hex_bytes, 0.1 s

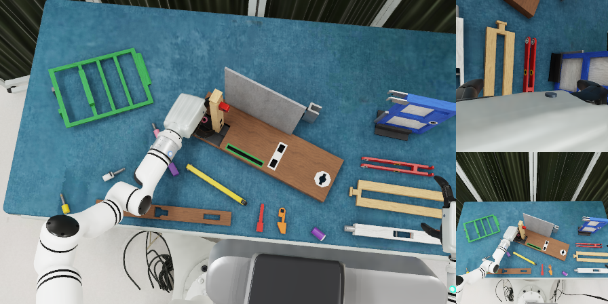R 442 923 88, -25 81 54, 7 -54 84, 103, tips -7 43 132, -7 162 139, -15 90 84, -33 89 79, -52 94 76. L -36 1072 318, 63 77 6, 21 -25 95, 53, tips -7 57 137, -6 129 144, 6 84 87, 23 85 82, 42 91 79. Camera 1118, 0 98 21, 100 0 0

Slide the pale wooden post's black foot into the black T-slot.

8008008008008008000188008008008008008008008008008008008008008008007FF81180980080080069E800800800800800800800800800800800800800800800
